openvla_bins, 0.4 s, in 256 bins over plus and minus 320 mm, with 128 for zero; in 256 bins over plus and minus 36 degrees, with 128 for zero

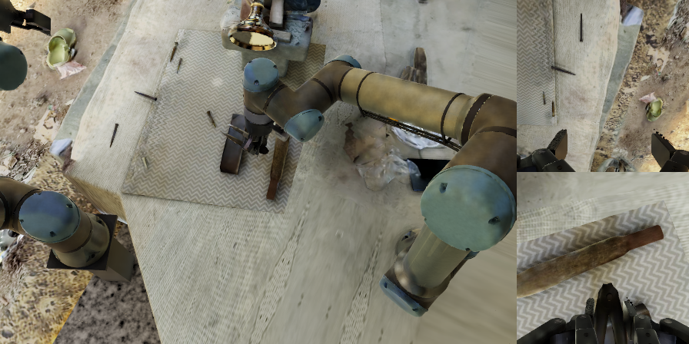R 2 -71 1125, -2 43 90, -55 75 -37, 33. L -526 -327 936, 1 -4 100, -100 -4 1, 87. Camera 1115, 1 -43 -90

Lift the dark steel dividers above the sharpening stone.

128 128 128 128 129 129 1 129 128 129 128 129 131 255
